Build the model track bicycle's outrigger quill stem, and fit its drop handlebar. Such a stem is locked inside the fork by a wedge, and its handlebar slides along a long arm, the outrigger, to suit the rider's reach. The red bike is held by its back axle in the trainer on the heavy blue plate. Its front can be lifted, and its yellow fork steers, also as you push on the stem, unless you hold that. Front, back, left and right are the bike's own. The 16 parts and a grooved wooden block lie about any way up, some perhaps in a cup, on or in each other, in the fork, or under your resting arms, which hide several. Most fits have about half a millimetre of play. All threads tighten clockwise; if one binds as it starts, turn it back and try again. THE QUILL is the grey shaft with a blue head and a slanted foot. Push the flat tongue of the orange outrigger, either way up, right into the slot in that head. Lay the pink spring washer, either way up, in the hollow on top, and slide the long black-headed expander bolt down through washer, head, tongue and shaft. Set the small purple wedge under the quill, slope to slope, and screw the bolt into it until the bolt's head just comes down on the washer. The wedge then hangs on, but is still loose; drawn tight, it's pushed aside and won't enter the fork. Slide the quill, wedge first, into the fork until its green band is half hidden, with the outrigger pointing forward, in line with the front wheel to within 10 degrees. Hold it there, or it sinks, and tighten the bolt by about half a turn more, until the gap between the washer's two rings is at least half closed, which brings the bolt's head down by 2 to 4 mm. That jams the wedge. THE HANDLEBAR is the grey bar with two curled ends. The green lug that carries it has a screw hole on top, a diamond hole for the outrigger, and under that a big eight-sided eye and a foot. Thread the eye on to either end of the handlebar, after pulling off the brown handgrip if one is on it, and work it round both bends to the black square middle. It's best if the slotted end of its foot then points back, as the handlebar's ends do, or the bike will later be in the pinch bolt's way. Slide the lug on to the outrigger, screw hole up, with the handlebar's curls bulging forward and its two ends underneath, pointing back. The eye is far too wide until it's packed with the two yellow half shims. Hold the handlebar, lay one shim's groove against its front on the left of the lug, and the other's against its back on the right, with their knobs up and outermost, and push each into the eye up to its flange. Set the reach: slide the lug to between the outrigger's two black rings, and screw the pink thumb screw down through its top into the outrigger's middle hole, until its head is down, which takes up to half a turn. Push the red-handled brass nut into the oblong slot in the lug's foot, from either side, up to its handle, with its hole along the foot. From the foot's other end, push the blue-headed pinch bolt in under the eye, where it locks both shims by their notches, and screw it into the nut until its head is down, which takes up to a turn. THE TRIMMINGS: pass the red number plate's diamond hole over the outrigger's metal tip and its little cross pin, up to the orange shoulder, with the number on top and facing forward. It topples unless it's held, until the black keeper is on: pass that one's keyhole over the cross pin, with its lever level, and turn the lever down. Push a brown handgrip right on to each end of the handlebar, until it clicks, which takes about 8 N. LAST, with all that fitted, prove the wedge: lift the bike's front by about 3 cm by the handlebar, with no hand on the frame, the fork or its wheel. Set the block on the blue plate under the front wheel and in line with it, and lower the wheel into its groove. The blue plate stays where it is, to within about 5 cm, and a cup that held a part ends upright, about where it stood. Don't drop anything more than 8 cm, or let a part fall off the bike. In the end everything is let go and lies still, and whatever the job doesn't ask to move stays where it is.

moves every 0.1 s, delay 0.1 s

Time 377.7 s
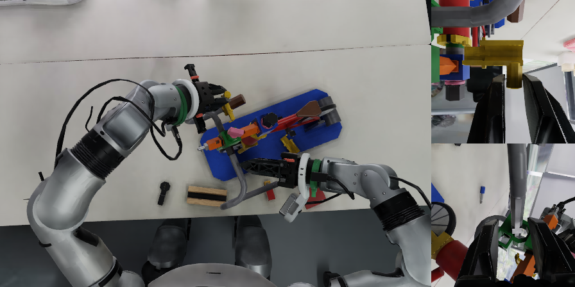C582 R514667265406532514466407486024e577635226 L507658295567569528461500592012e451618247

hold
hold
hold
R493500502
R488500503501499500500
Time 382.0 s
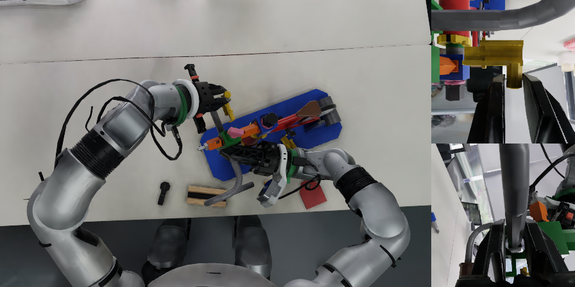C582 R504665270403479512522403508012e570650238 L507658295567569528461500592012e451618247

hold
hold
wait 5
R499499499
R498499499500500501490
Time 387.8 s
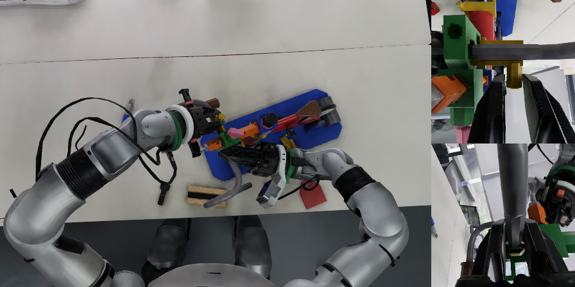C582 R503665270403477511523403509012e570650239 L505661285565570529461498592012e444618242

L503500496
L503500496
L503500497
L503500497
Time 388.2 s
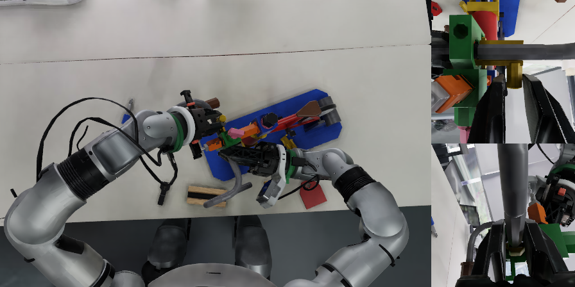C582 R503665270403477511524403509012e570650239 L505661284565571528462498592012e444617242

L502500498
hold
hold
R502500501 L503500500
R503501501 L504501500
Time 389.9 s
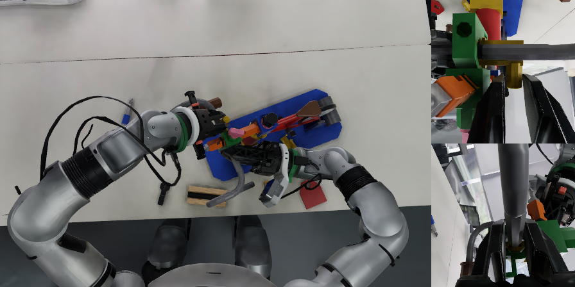C582 R504665270403477510524403509012e570650239 L507661284565571527462499593012e445618243

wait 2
R499500500 L500500501
R498499499 L500501501
R497499499 L499500502
R500500500 L500500500
R500500500
hold
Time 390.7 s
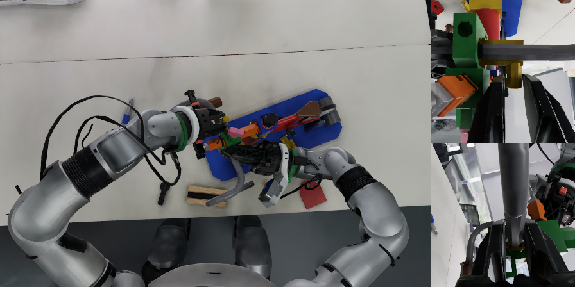C582 R504665270403478511523403509012e570650239 L506661284565571527462499593012e446618243

hold
R499500499500500500514
R499500499500500500511
R499500499500499500508
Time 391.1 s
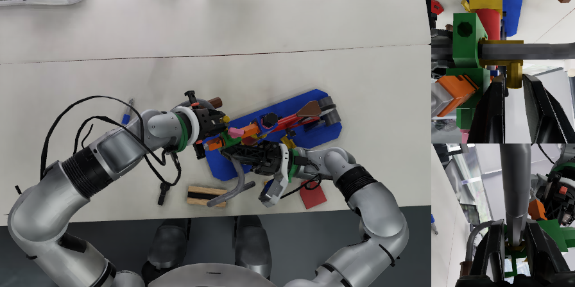C582 R504666270403478511523403509018e570650239 L507661284565571528462499593012e445618243

R500497499
R500497499
R499497499
R499497500
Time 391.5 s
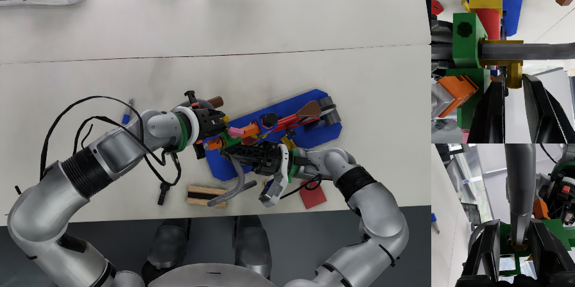C582 R504666270403479511522403509021e570650239 L507661284565571528462499593012e445618243

R499498500
R500498500
hold
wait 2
R505501500500500500516
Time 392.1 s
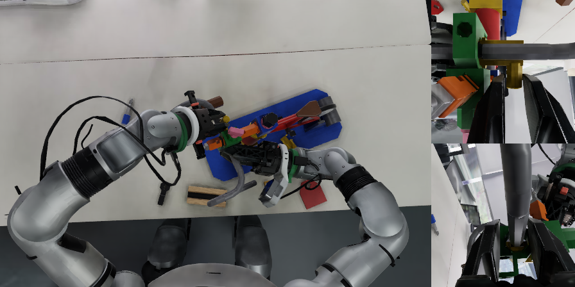C582 R504665270403478511523403509021e570650239 L507661284565571528462499593012e445618243

R510502499500500500516
R517506498500501499509
R521509497
R528515494498501497500
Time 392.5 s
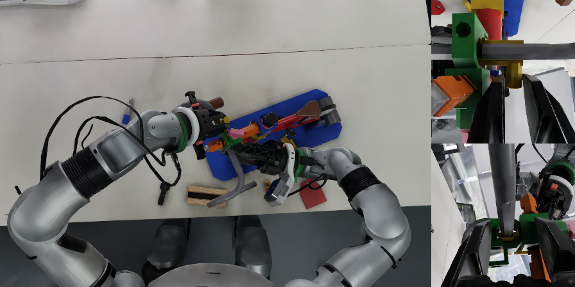C582 R508664270404476512525403507037e571650238 L507661284565571527463499593012e445618243

R534519492498502497500 L499500502
R534519492498503496500 L499500502
R531523488498506494500 L499499502
R530527485498510493500
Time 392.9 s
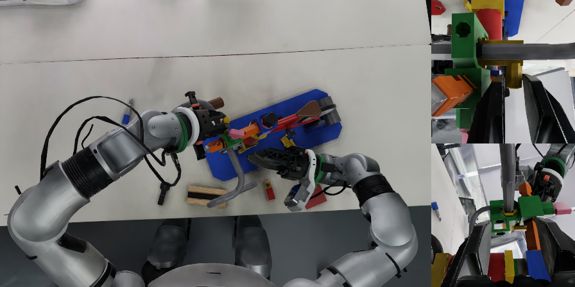C582 R519668269404477516524403506037e573650234 L507661284565571527463499593012e445618243

R529530482498512493500
R521532479497512493500
R517536476496513493500
R512534477495512494500
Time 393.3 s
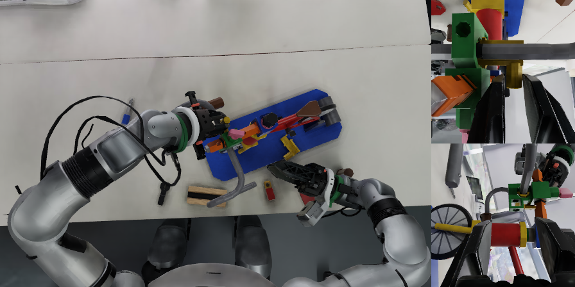C582 R529677264406484531518402503037e578650225 L507661284565571527463499593012e445618243

R509531481495514494500
R508531484494517493500e507504476
R509528489493520492500e506502477
R510522495494520491500
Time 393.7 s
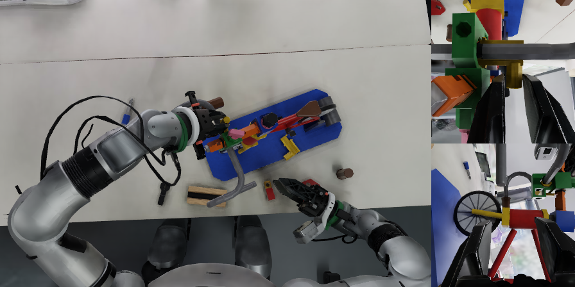C582 R533687258414491550513401505037e581650218 L507661284565571527463499593012e445618243

R512516501494518489500
R515518500492517488500
R516518500490516486500
R515518500488515485500
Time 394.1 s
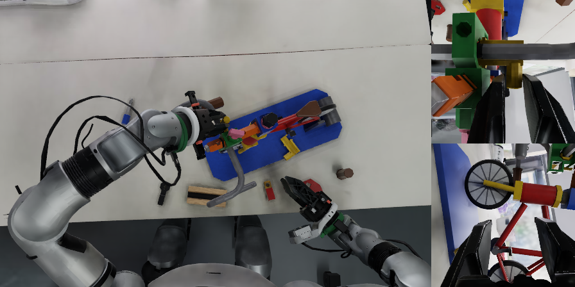C582 R538691260427503568502400506037e582648213 L507661284565571527463499593012e445618243

R512518500487512483500
R510518500486510483500
R506519499485507482500
R502519499484506482500
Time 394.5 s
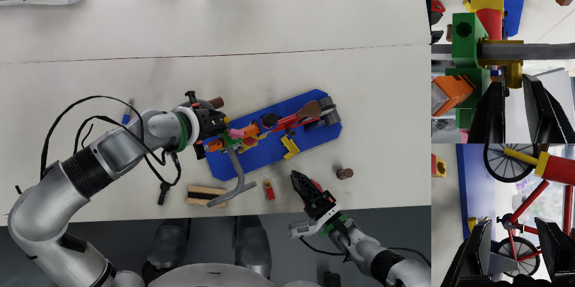C582 R543695263441524577484403517037e582643211 L507661284565571527463499593012e445618243

R499520498483505482500
R498520497484505483500
R499516495488503488500
R501514494489504489500
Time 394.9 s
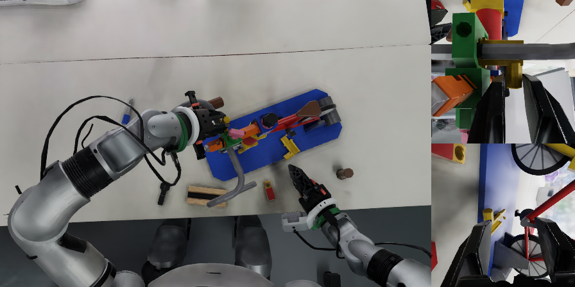C582 R543699265453545576467411532037e582640212 L507661284565571527463499593012e445618243

R501514495488506489500
R500513495489506490500
R503511494488508491500
R506510494488511491500
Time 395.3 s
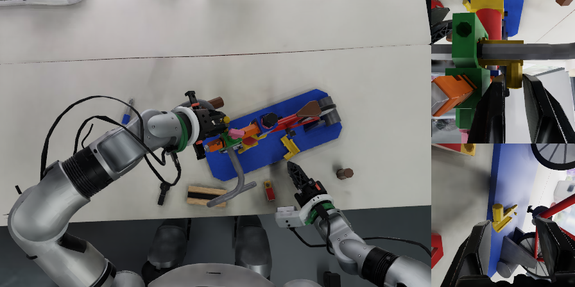C582 R544701266465558574459420543037e582641213 L507661284565571527463499593012e445618243

R505508494490510494500
R502507493493505497500
R501506492495501498500
R498506492496499499500
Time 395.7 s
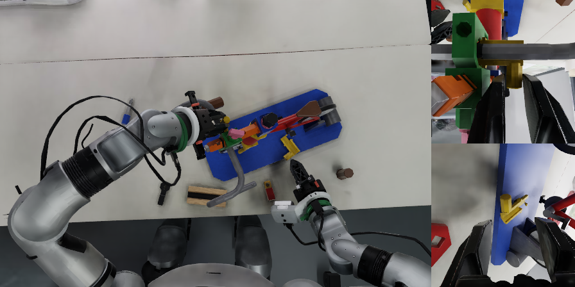C582 R546702267477565572459426553037e582642214 L507661284565571527463499593012e445618243

R498506492497499500500
R497505492497499500500
R497504493
R498503495
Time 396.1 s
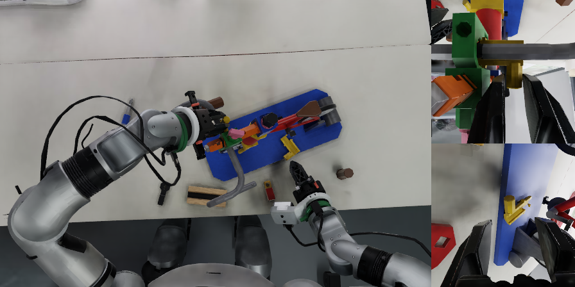C582 R545703266477566571459427554037e582643214 L507661284565571527463499593012e445618243

R500503497
R500502498
hold
hold
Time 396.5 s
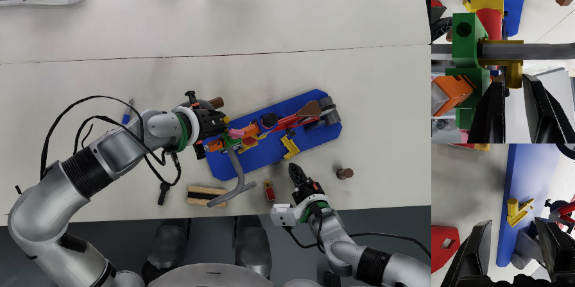C582 R545703265476567570459428555037e582643214 L507661284565571527463499593012e445618243

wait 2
R499505508
R498509514
R500511518
R502507515
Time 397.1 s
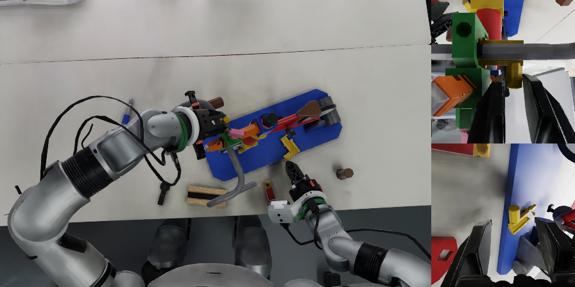C582 R544706267475568569459428556037e582646215 L507661284565571527463499593012e445618243

R502505513
R501504512
R500504511502500499500
R501503510
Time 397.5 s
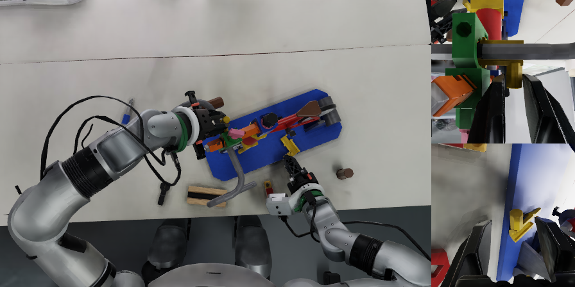C582 R543709270476568569459428556037e581649218 L507661284565571527463499593012e445618243

R501501509
R501502508
R500503508
R501503507
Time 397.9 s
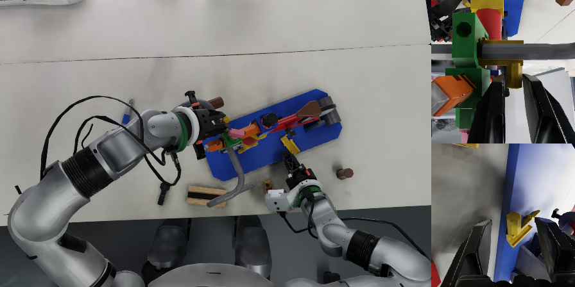C582 R543710273476566571458427554037e580651219 L507661284565571527463499593012e445618243

R502503504
R503503501
R503503500
R502503500
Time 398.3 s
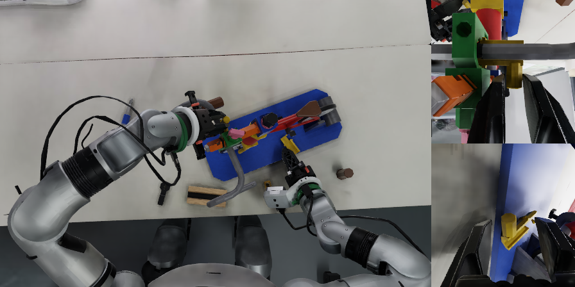C582 R543710274476565572458426553037e580652220 L507661284565571527463499593012e445618243

R502503500
R503503500
R502503500
R502503500
R503503500499501499463
R503503500499501499463
R501500501500501500478
R501498502501501500488
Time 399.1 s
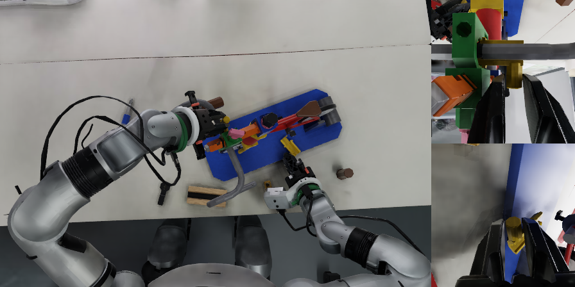C582 R543711274476567570458428555013e580652220 L507661284565571527463499593012e445618243

R501498502501501500488
R501498502501500500488
R500498502
R500498502
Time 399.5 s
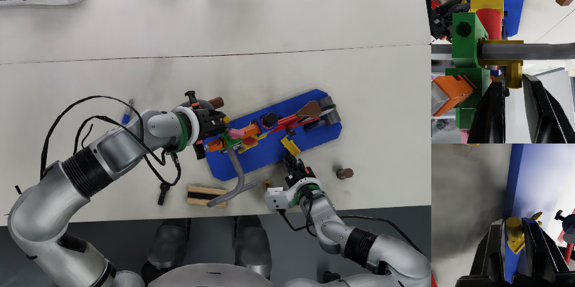C582 R543711274476567570458428555013e580652220 L507661284565571527463499593012e445618243

R501498502
R501499502
R501499502
R500499502
R500499502
R500499502
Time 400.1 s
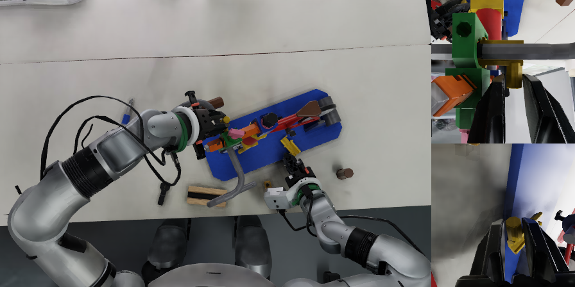C582 R543711274476567570458428555013e580652220 L507661284565571527463499593012e445618243

R500491502
R500484502
R500478501
R499478498
R502484489
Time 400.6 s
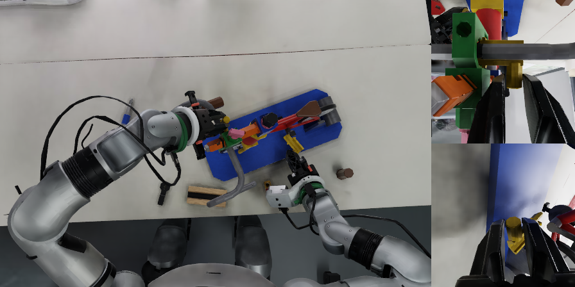C582 R544706275477566571457427554013e581648219 L507661284565571527463499593012e445618243

R504489483
R509492484493504503490
R513495487487508504490
R511493488482510506490
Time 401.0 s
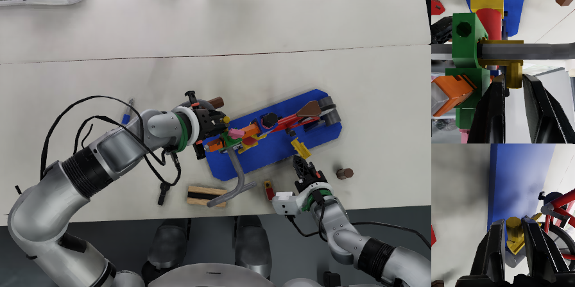C582 R547701271479569570459429558013e581641215 L507661284565571527463499593012e445618243

R508491487480510508490
R498484485479508510490
R491478485479505512490
R481470484480501513490
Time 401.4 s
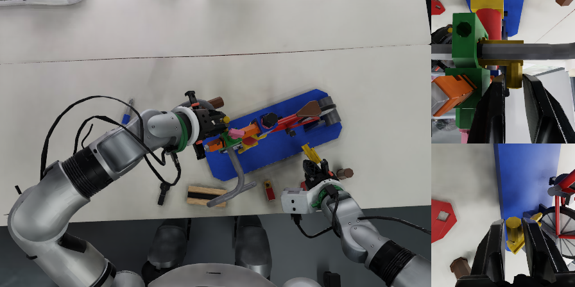C582 R550696267481581556472441576013e581633211 L507661284565571527463499593012e445618243

R473466483480498515490
R470460485482496515490
R469456486482495516490
R477457494484499517490
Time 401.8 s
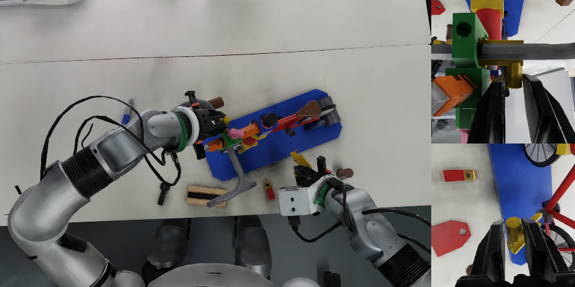C582 R541683262466587536477455586013e580628209 L507661284565571527463499593012e445618243

R485461501485504518490
R489466504486507519490
R490469504486508519490
R487470500487506520490
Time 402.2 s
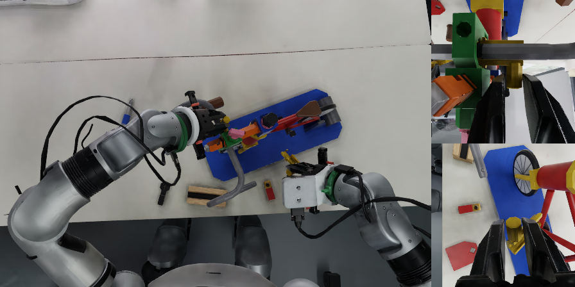C582 R535670262450583523488467594013e580629211 L507661284565571527463499593012e445618243

R484470497488504521490
R481469494490502522490
R478468493491500523490
R477469491493499524490
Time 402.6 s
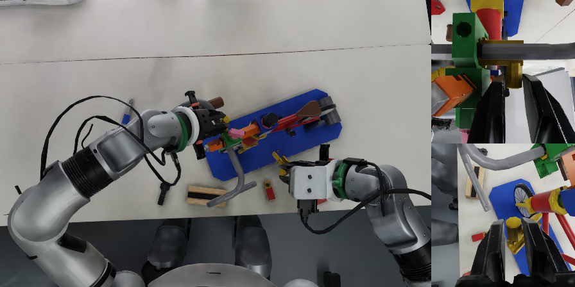C582 R530661260432572515499478598013e580629212 L507661284565571527463499593012e445618243

R476470490493499524490
R475473490494499524490
R474476490494500524490
R474483492494502524490
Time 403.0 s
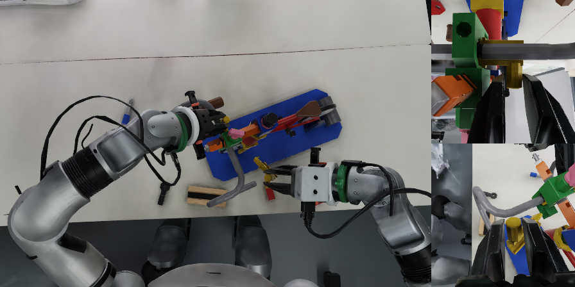C582 R521652257415552509502486599013e580629212 L507661284565571527463499593012e445618243

R474488493493504523490
R475495496493507522490
R477500498492510521490
R480504498492513519490
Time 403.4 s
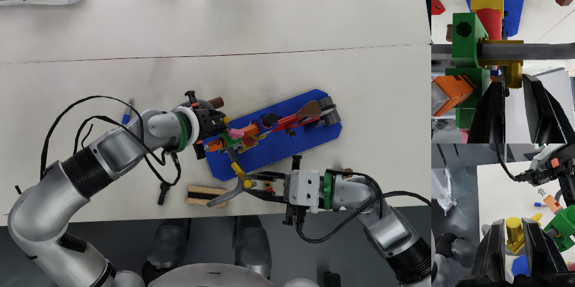C582 R512650255406531512511495599013e580629211 L507661284565571527463499593012e445618243

R482505498491515518490
R485505498491515516490
R487504498491516516490
R492508505494510511490
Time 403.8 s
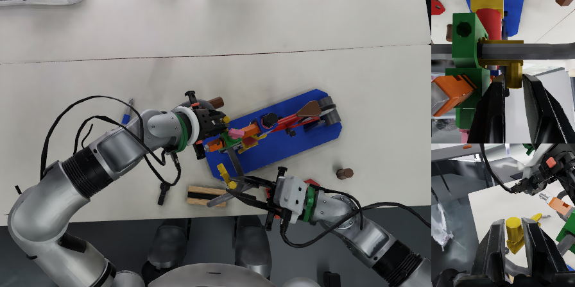C582 R506653254405514527529509595013e580631212 L507661284565571527463499593012e445618243

R496511510497505506490
R499513514
R502514514
R501513511e501517506
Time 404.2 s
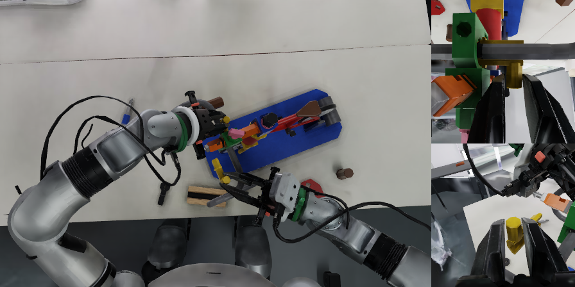C582 R504656257406507533534514593013e581636215 L507661284565571527463499593012e445618243

R501510508e501514503
R503503507
R504499507
R505503505
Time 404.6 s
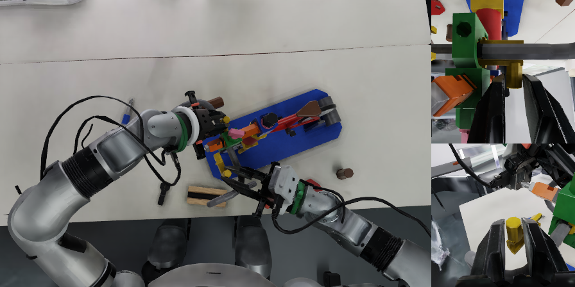C582 R505659260406509534535515592013e581640217 L507661284565571527463499593012e445618243

R505503505
R505502505
R503501503
hold
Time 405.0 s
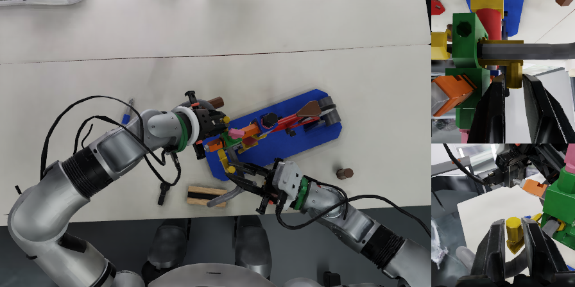C582 R507660262406509534535514593013e581641217 L507661284565571527463499593012e445618243

hold
hold
R503500500499499503490
R506499500499499504490
R506499500499499504490
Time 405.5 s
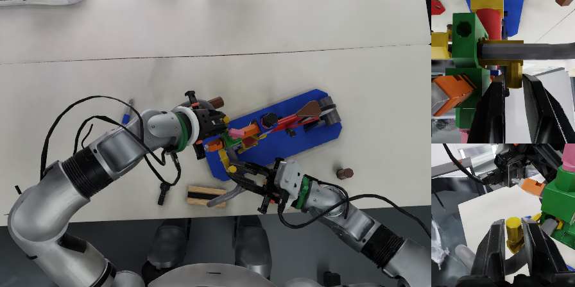C582 R507661262406508533534515593013e581641217 L507661284565571527463499593012e445618243

R506499501499499503490
R508499503
R507500503
R505500503
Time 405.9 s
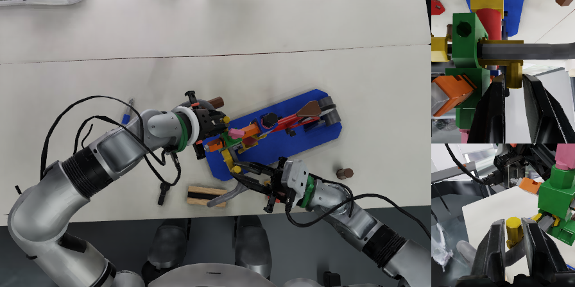C582 R509660262405505532532517593013e581641216 L507661284565571527463499593012e445618243

R502500502
R502500502
R502500501
R502500501
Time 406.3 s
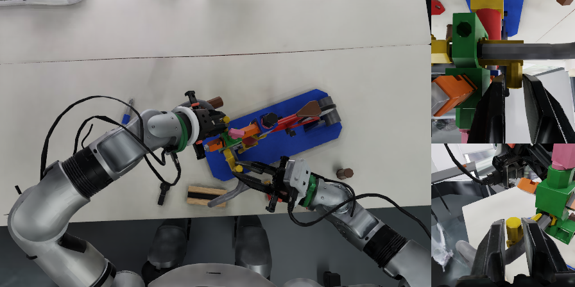C582 R510660262405505531532517593013e581641216 L507661284565571527463499593012e445618243

hold
hold
hold
hold
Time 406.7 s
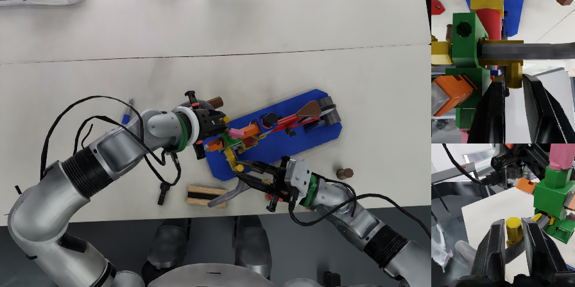C582 R510660262405505532532517593013e581641216 L507661284565571527463499593012e445618243

R500500501
R501500502
R501500503
R500500503
R500500503
R499500502
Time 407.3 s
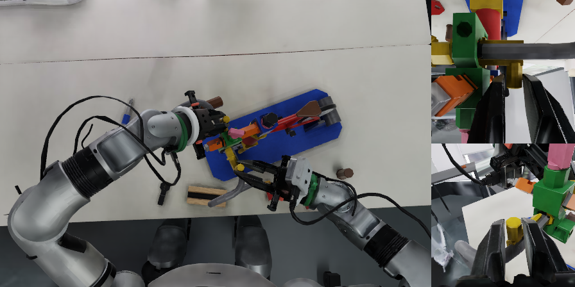C582 R510660263405505532532518593013e581641216 L507661284565571527462499593012e445618243

hold
hold
hold
hold
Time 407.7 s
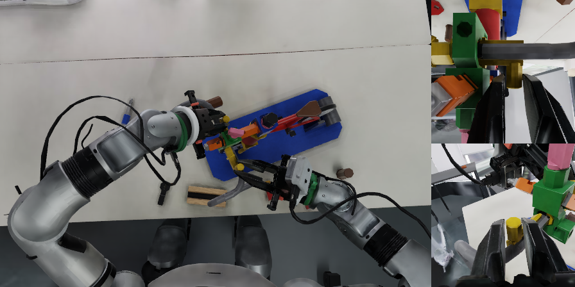C582 R510660263405504531532518593013e581641216 L506661284565571527462499593012e445618243

hold
hold
R499499502
R499499504
R498499505
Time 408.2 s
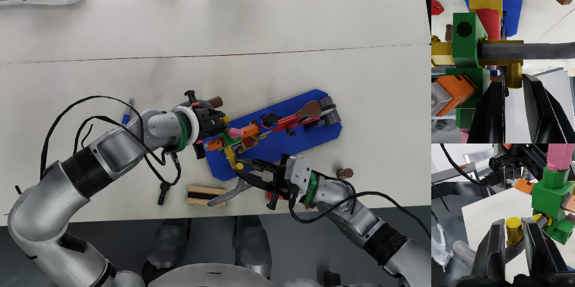C582 R510660263405505531532517593013e581642217 L507661284565571527462499593012e445618243

R498500505
R498500505
R498500506
R498500506
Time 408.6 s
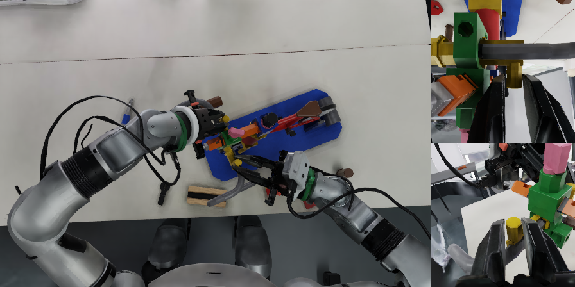C582 R509660265405505531532517593013e581643218 L506661284565571528462499593012e445618243

R498500506
R498500506 L502501498
R498500506 L502501498
R500500500 L502500497
